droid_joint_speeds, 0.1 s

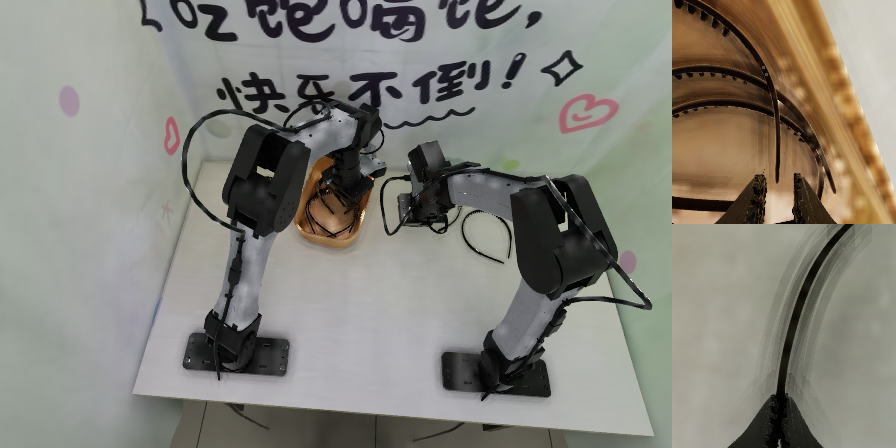R joints 24 101 59 -29 -3 16, 332 -91 19, 26 17 -95, 16 -98 -13, 4. L joints -27 123 96 -65 5 15, 350 53 42, -7 -7 -99, -67 -73 10, 16. Camera -177 50 824, 51 3 -86, 7 -100 1

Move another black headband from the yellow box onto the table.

[-0.01, 0.00, 0.00, -0.01, 0.00, -0.01, 1.00, 0.01, 0.03, -0.02, 0.01, 0.00, 0.03, 0.81]
